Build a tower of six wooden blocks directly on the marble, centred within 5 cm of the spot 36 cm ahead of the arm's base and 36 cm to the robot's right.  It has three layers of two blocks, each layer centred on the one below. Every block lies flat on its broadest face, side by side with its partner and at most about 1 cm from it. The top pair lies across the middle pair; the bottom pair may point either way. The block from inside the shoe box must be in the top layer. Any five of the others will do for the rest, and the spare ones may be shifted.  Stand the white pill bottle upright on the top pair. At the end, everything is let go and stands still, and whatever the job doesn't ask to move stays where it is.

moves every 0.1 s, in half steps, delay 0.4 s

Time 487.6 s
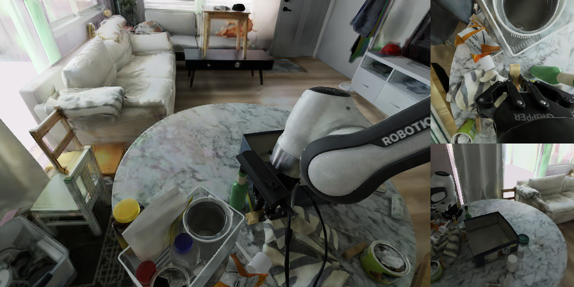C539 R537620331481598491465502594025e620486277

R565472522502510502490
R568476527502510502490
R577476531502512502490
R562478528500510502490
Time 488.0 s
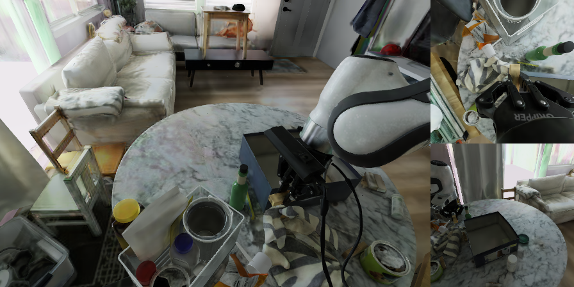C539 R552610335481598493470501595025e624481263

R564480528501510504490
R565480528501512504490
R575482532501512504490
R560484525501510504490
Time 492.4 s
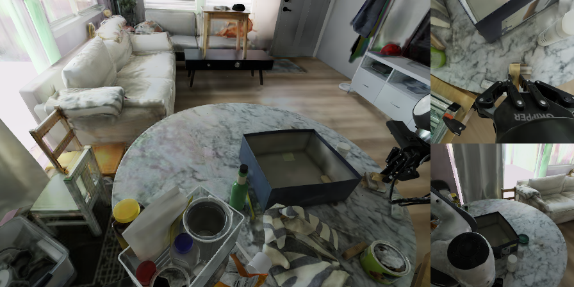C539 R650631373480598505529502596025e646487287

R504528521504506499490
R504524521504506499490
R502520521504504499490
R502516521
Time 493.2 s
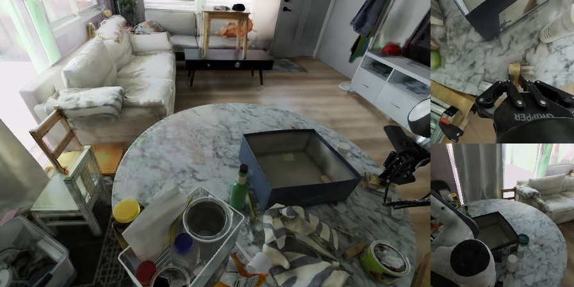C539 R651635373480598505531502595025e646489290

R497510516
R496506509
R497502505
hold
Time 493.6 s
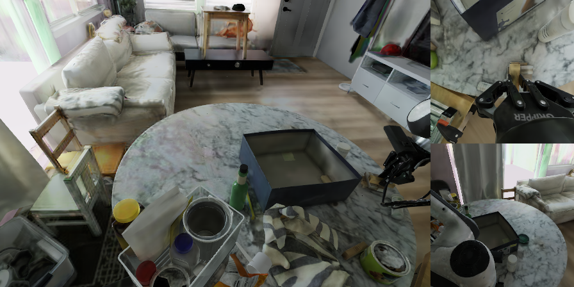C539 R652636374481598506533500595025e647490290

R500496498
R501496496
R501496496
R501496496
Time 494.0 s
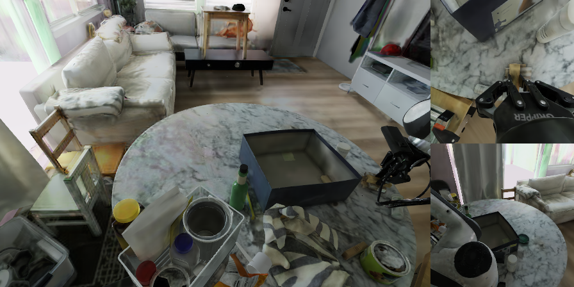C539 R651637376481598507533500594025e647491292

R501496496
R501496496
R501496496
R501496496
R501496496
R501496496
R501498496
R501498496
R501500494
R501500494
R499500494
R499500496
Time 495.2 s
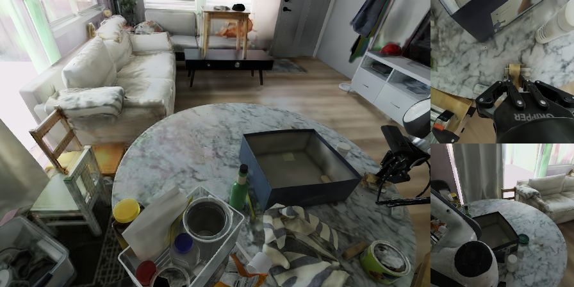C539 R651637376481598507533500594025e647491292

hold
hold
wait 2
R500504500
R500508500
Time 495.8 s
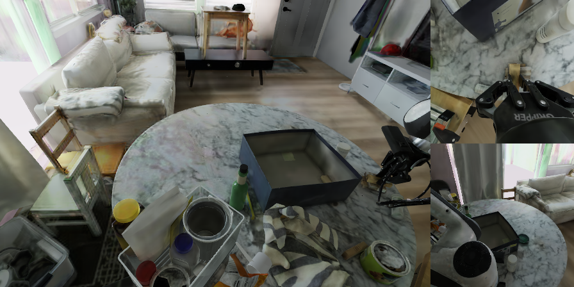C539 R651637375481598507533500594025e647490292

R500508500
R500508500
R500508502500500500528
R500508502500500500528
R499506504500500500527
R499506504500500500519
R501506504500500500510
R501506504
R501506504
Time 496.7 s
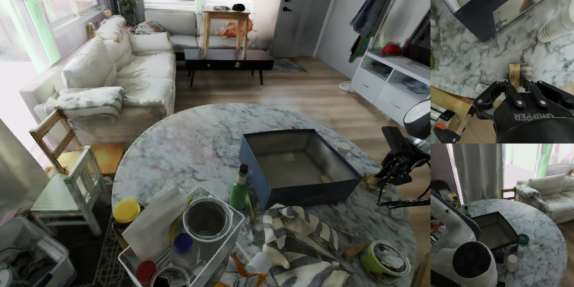C539 R651637375481598507533500594042e647490292

R501506504
R501506504
R501504506
R501502506
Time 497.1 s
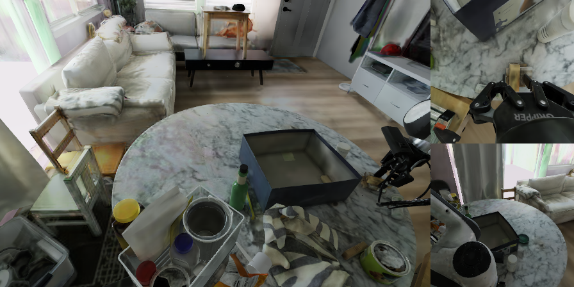C539 R651637375481598506533500594052e647490292

R502500509
R503500507
R503492505
R502484502
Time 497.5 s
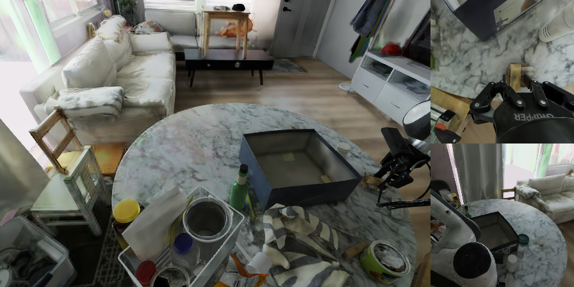C539 R651638375481598506533501594052e647491292

R500472498
R499460494
R486432491497498497500
R472404488493496492500
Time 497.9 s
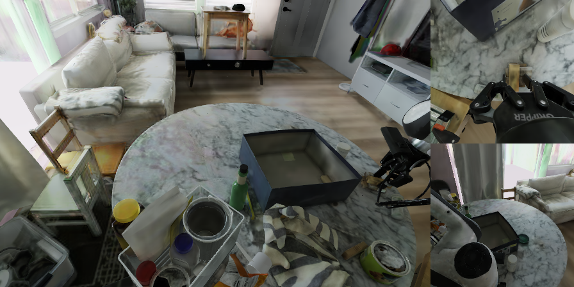C539 R651638376481598507533500594052e647491292

R448400487489492485460
R430408485486490479460
R420422483483490474460
R409428476482488468461
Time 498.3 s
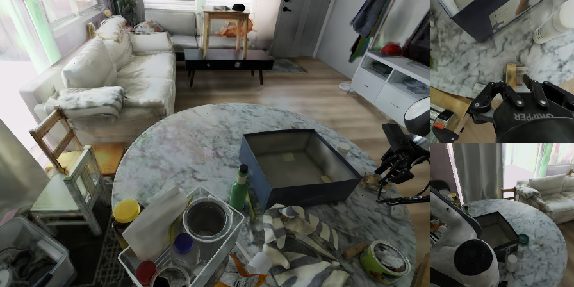C539 R650633378481598507532499595052e645489290

R405426474481488465470
R411428475483490466479
R421430477487492466489
R433436479488494469500
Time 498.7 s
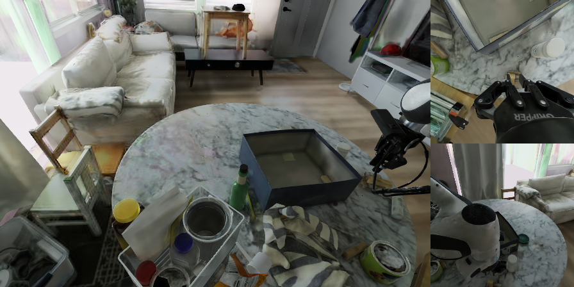C539 R637621378491600501525501597021e640486283

R438446483489494467500
R437454487489492465500
R439462491492492463500
R442496502490490461500
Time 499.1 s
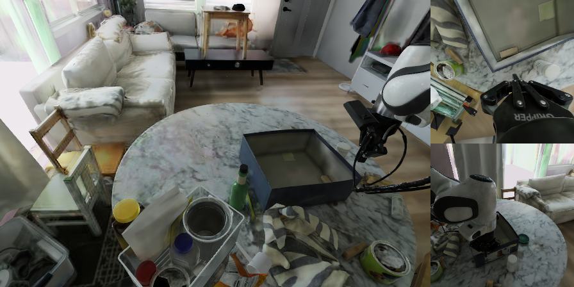C539 R621613376504600494518505598000e634484280

R448528513491488457500
R465542521492492461500
R485566530493494466500
R503576535494496470500
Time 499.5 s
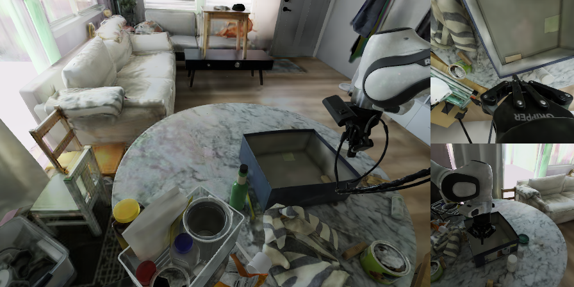C539 R610607374516598491513507599000e631485280

R514580538494496472500
R523578534497496475500
R527566528498498479500
R530552523500498482500
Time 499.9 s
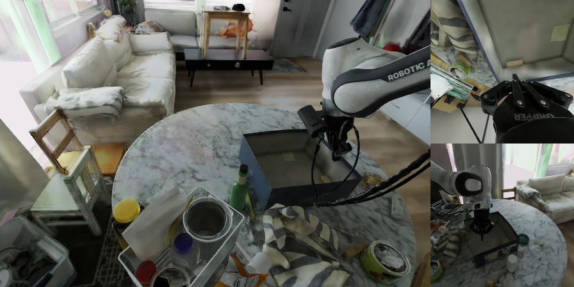C539 R602615375532594489507510599000e625491290

R528538520503500484500
R524524520505500487500
R523518515506500489500
R522512513506500491500
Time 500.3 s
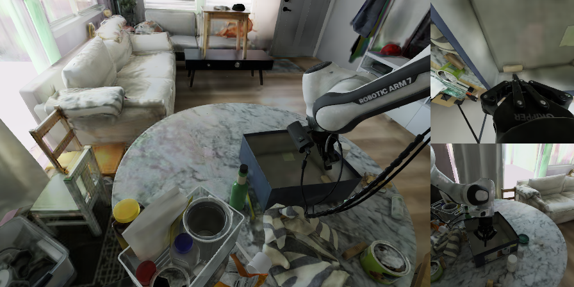C539 R603628377539591486505513599000e622498299

R522512513506500491500
R522512513506500493500
R522510513508500493500
R521510509508500493500
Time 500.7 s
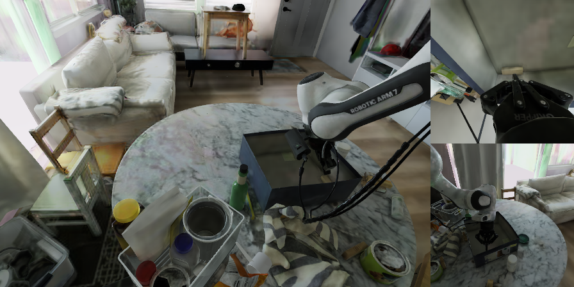C539 R604633378542590485505514599000e621501303

R521508507508500493500
R520504504506500493500
R518500504506500493500
R518496504508500493500
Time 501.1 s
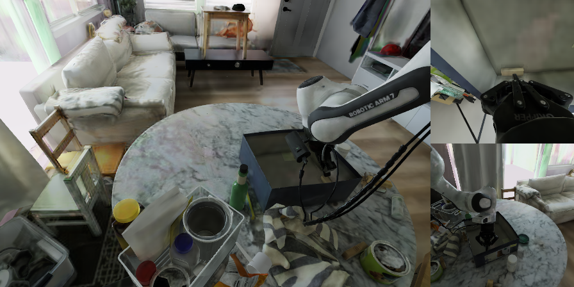C539 R605635378542589485505514599000e620502304

R517494506508500493500
R517494506508500493500
R517494506508500493500
R514496503505500495500
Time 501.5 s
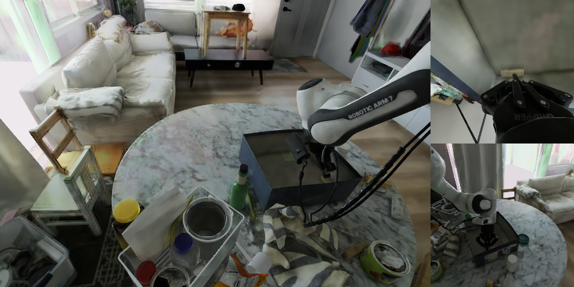C539 R606636378542589485505514599000e620502304

R511496498
R505496497
R503496497
R501494496
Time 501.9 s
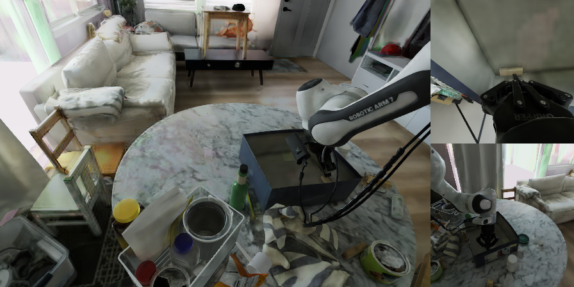C539 R607636379544589487506511599000e620502304

R501494496
R500494498
R500496498
hold
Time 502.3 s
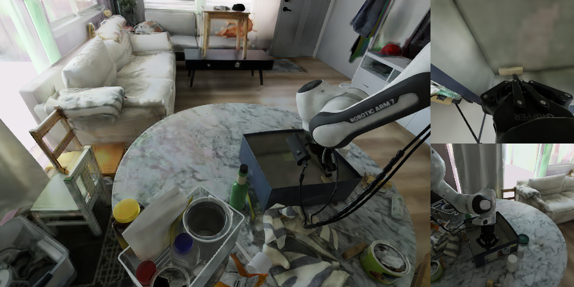C539 R608636379545588488506511599000e620502304

hold
hold
hold
hold
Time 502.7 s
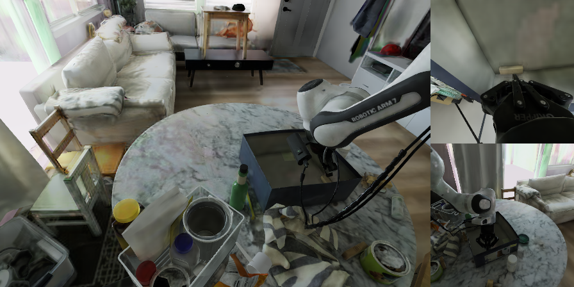C539 R608635379545588488506510599000e621502303

R502506500
R506512499
R509516498
R511520498
R513520499
R512520501
R510522502
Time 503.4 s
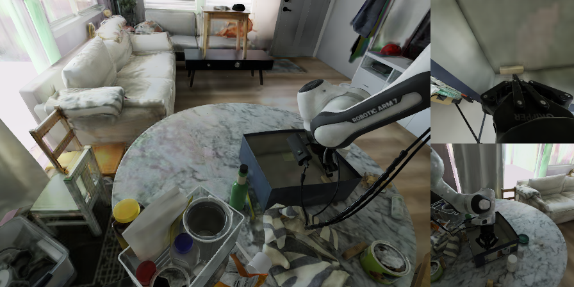C539 R608636378545588488506511599000e621502303

R507524504
R505526505
R503526505
R503526507
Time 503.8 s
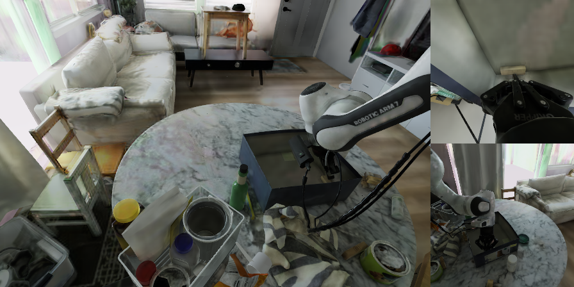C539 R610637377545589488506511599000e621502303

R501524506
R501520506
R501516506
R500512508
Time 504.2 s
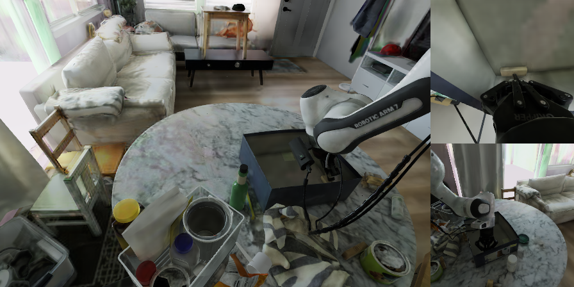C539 R610639377545589488505511599000e621502304

R500510508
R500510508
R500508508
R500500500
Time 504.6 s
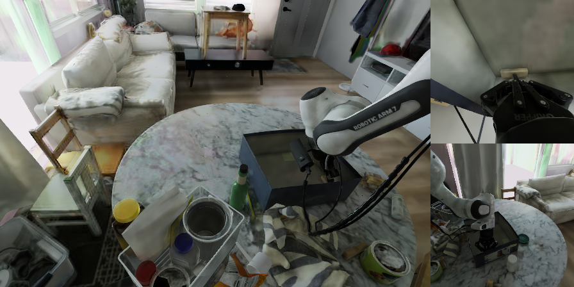C539 R610641377545589488505511599000e621503305

hold
hold
hold
R492500509
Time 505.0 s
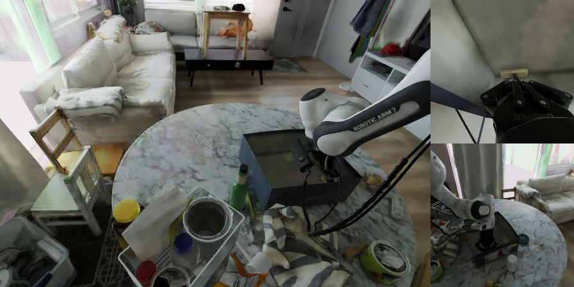C539 R611641377545589488506510599000e621503305

R482500517
R476500526
R472504525
R471504520
R475504511
R478504508
R478504506
R476504505
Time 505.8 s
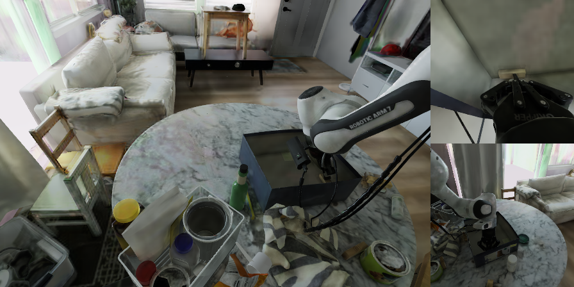C539 R609641381544589490505509599000e620505306

R474504507
R477504503
R480504498
R485504495494500501500
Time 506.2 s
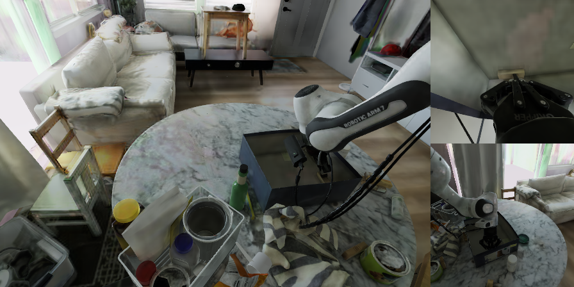C539 R607641384545589490505508600000e619506308

R486502491494500501500
R488502491494500501500
R500500500500500500500
hold
